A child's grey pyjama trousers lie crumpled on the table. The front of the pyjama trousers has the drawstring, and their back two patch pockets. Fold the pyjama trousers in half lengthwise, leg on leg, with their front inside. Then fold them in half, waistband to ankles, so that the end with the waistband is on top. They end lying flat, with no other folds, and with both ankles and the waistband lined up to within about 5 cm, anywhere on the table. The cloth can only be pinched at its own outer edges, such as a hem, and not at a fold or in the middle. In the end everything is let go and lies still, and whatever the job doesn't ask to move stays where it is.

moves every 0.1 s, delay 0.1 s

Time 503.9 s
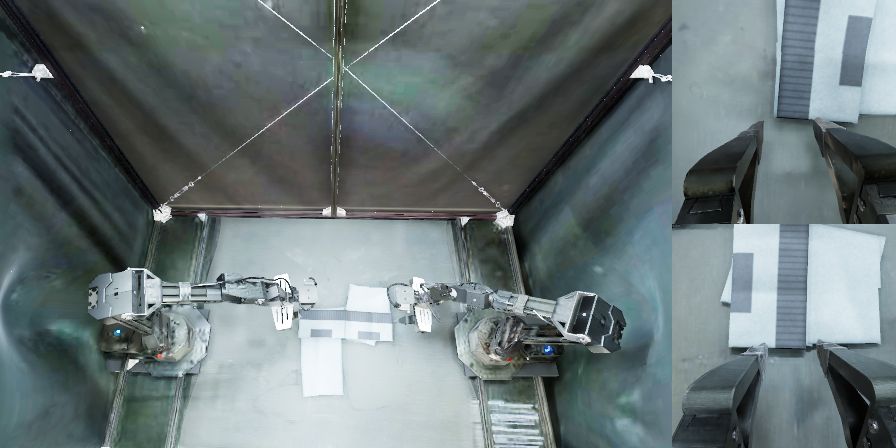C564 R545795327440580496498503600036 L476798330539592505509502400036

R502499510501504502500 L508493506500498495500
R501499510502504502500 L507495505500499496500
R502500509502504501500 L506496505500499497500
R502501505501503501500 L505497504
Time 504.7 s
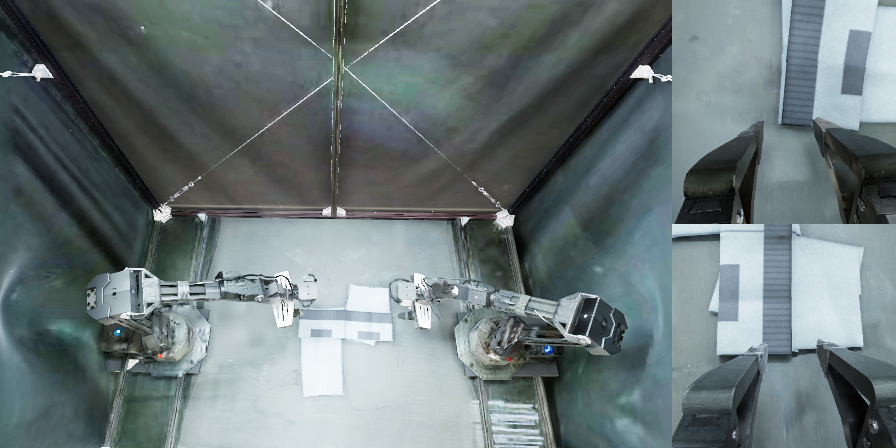C564 R544794330437578500501501600036 L478796331542591505510501400036

R503502502 L504499502
L502500502
L501501501
L500502501
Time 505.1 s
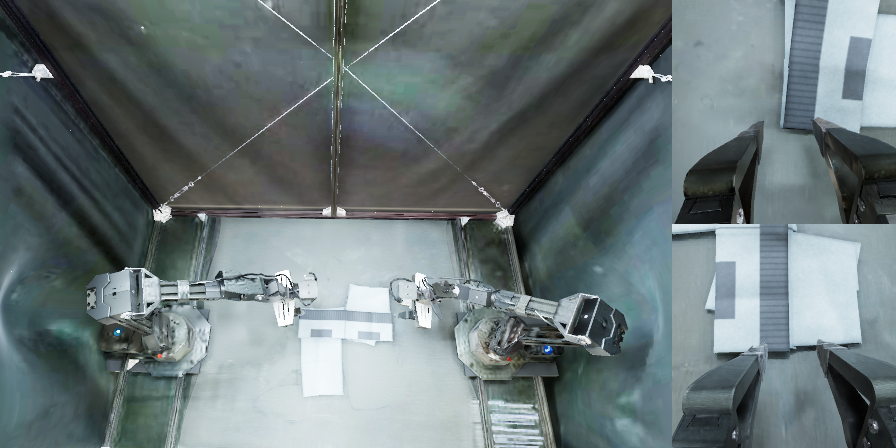C564 R545794331437578501503501600036 L479796332544590505511501401036

hold
L500502500
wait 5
R497502499 L502502500500501500500
R495504499 L503503499500503500500
R493506498500501500500 L504505499500503500500
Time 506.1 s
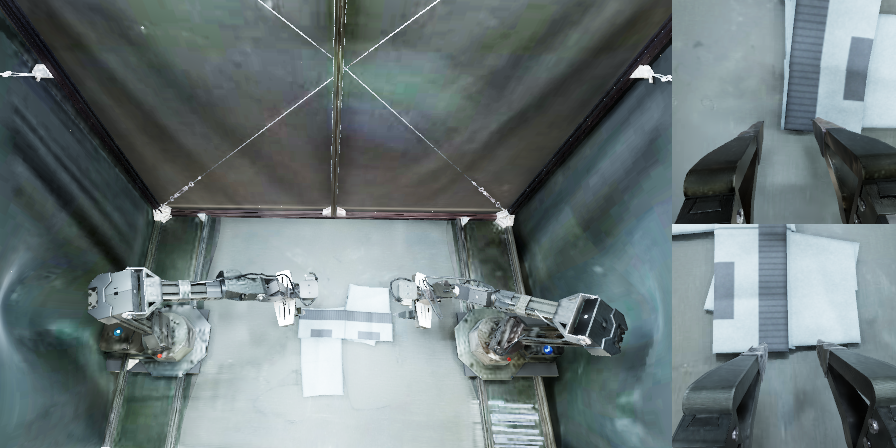C564 R545794331437578501503501600036 L479796332543590505509501400036

R492506497 L504504500500503500500
R492507496 L504505499500503500500
R492507496499500499500 L504504500500503499500
R492506496 L505504499500503499500
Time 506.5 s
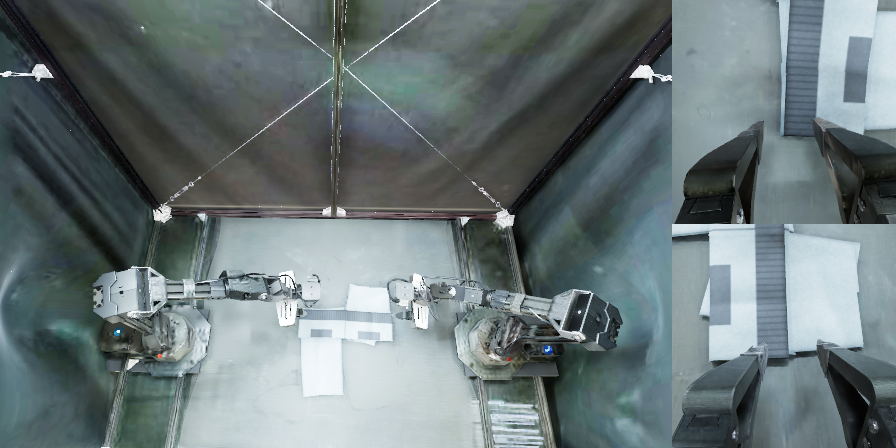C564 R543796331437578502505501600036 L480798332543590503506501400036

R491505496 L504505499499503500500
R489503498500501501500 L504505498499503500500
R488503499 L504505499499503500500
R488503499 L504505499500503500500
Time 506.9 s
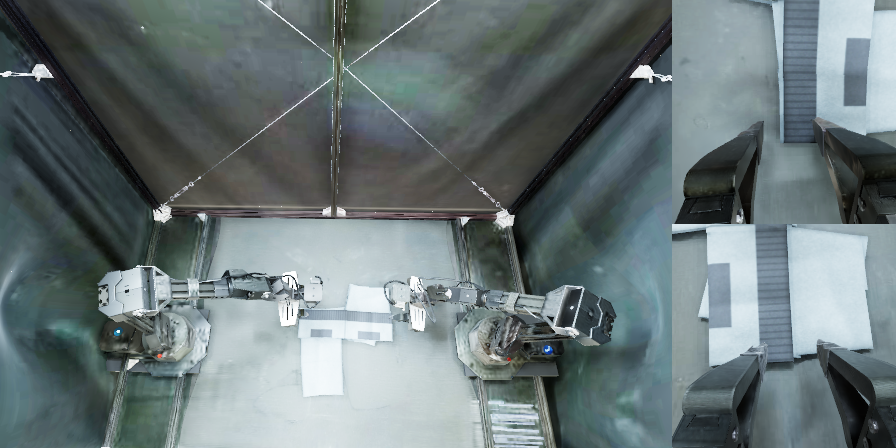C564 R542799330438579502506502600036 L482800332544590501500501400036

R488502498 L504505499500503500500
R490503498 L504505499
R490503498 L503506499
R491503498500500501500 L502506499
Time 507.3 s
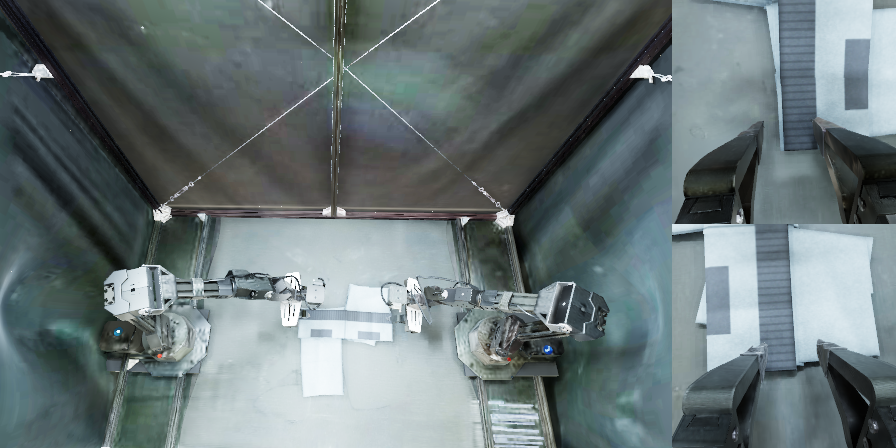C564 R540801330438579503507502600036 L483802331544590500497501400036

R492504499 L501507500
R494505499 L500508499
R495504499 L499507499
R496504498 L497507498
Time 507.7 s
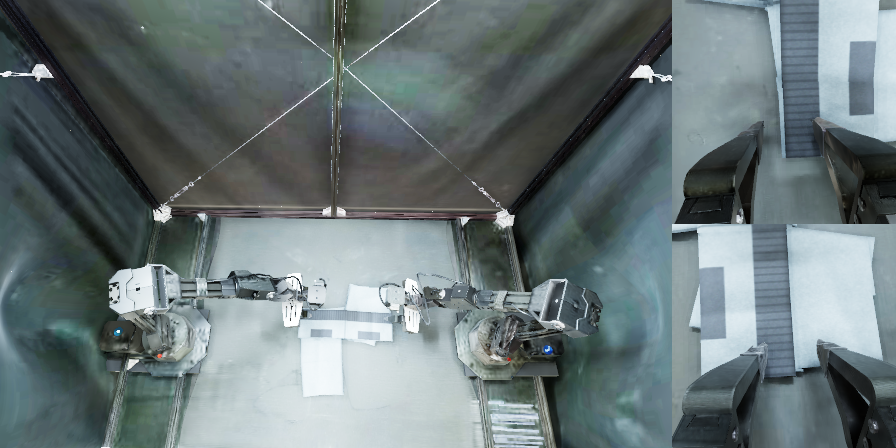C564 R539803330438578504507501600036 L485804332545589500497501400036

R497507498 L497509498
R497505497 L495509498
R499507497 L494510497
R500509495 L495510498
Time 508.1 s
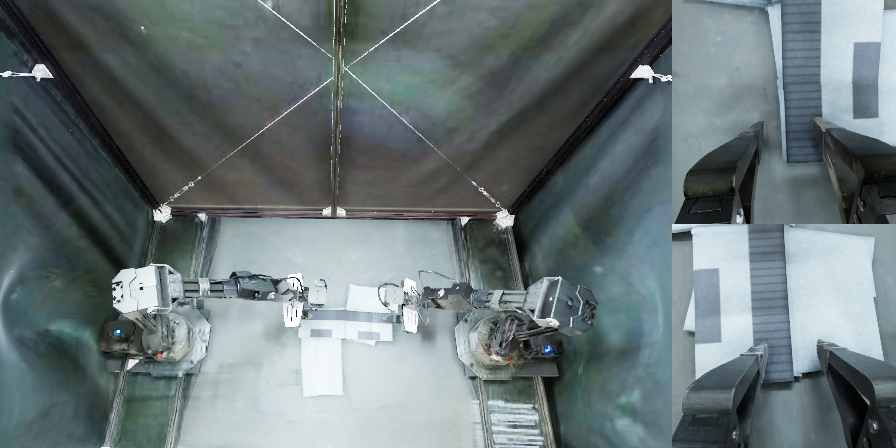C564 R538805331437578504508501600036 L485805332545589500497501400036

R499507495 L495509498
R499507495 L495510497
R500509494 L495511497
R500508494 L495509497
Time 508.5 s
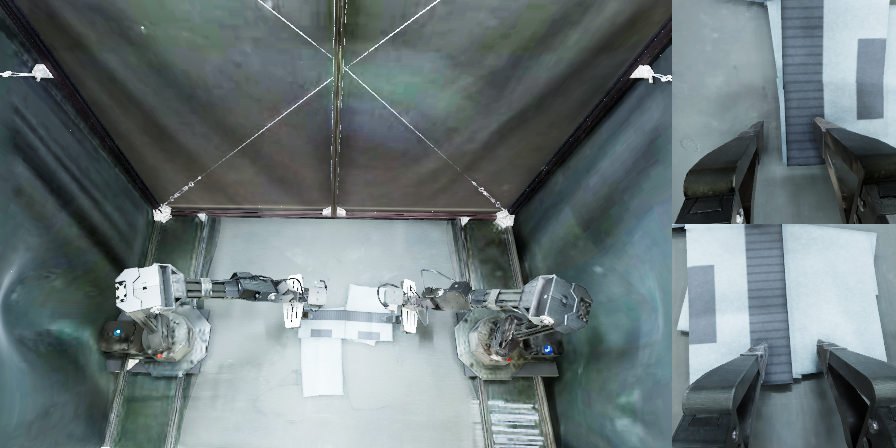C564 R538807331437578505508500600036 L485807332545589500497501400036

R499508495 L495510497
R500500500500500500500 L500500500500500500500
R500500500 L500500500
L499500499
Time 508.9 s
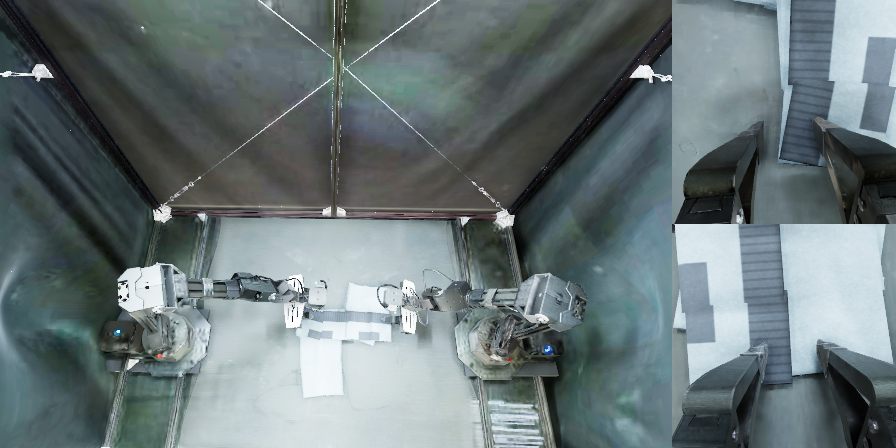C564 R538808331437578505508501600036 L486808332546589500497502400036

R499499499
R499499498499499501500 L498499499499500502500
R499498498499498500500 L498497499498501503500
R499498499499499500464 L499497500499500502464
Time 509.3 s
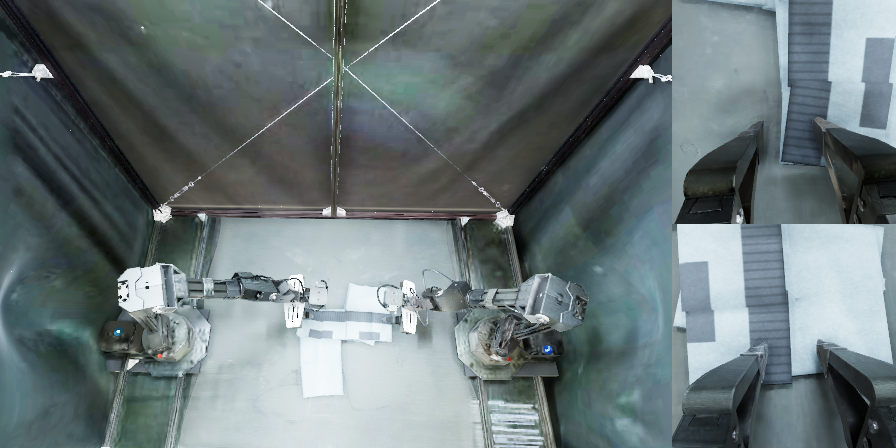C564 R538808331438578504508501600036 L486808332545589499497501400036

R499498500500499500464 L498499500499500501464
R498497500500499501477 L498500499500500501477
R498498502500500501490 L499499500500500500490
R498498502500500501490 L499500499500500500490
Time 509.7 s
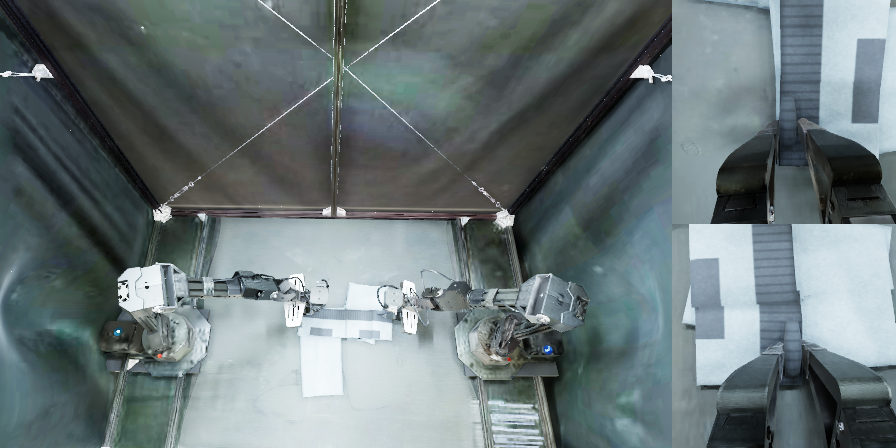C564 R538808331438578503506501600010 L486807332544590499496501400012

R498498501500500501490 L500499500500500500490
R498499500
R498498501
hold
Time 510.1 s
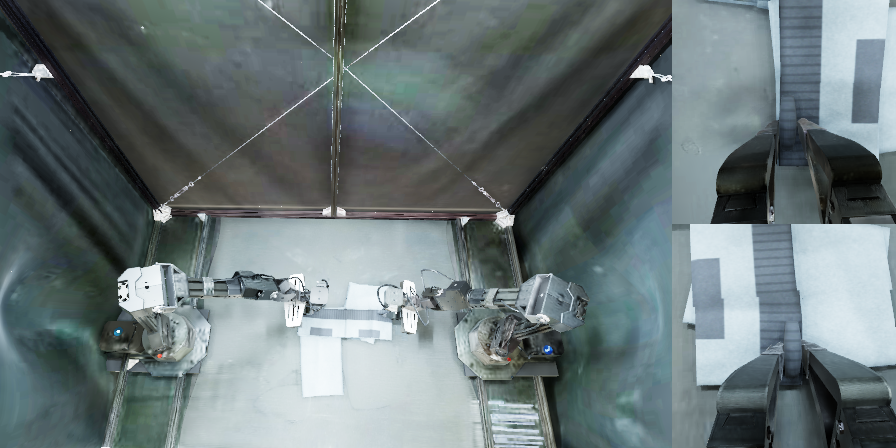C564 R538808331438578503507502600010 L486807332544590499496501400012

hold
hold
hold
R499487500 L498487500500500499490
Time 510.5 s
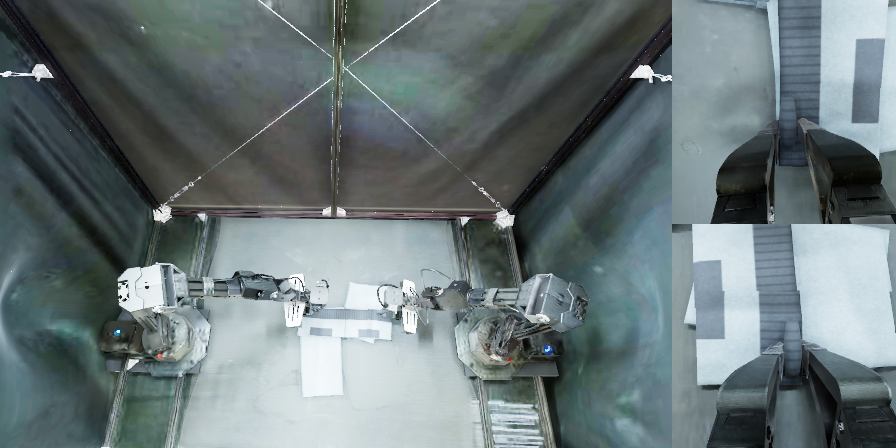C564 R538808331437578503506502600010 L485807332544590499496501400012

R498474501 L495475500499500498490
R499465502501500501490 L494462502500501496490
R499461503503498502490 L494458504500500496490
R499452503504498502490 L492449505500501495490
